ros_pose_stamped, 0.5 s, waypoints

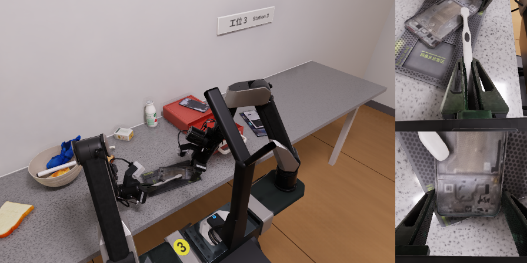R 243 -57 18, 26 36 -89, 83 -56 1, 74. L 235 123 50, 5 -90 -44, -99 -11 11, 10. Camera -393 373 800, 65 -47 -60, -59 -81 0
right_pose: {position: {x: 0.2427, y: -0.0574, z: 0.0176}, orientation: {x: -0.859, y: -0.457, z: -0.206, w: 0.102}}
right_gripper: {position: 0.0738}
left_pose: {position: {x: 0.2352, y: 0.1229, z: 0.0502}, orientation: {x: 0.652, y: -0.542, z: 0.363, w: 0.386}}
left_gripper: {position: 0.0104}

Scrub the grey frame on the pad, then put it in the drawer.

right_pose: {position: {x: 0.2427, y: -0.0574, z: 0.0177}, orientation: {x: -0.859, y: -0.457, z: -0.206, w: 0.102}}
right_gripper: {position: 0.0639}
left_pose: {position: {x: 0.2850, y: 0.1305, z: 0.0475}, orientation: {x: 0.665, y: -0.543, z: 0.350, w: 0.375}}
left_gripper: {position: 0.0000}
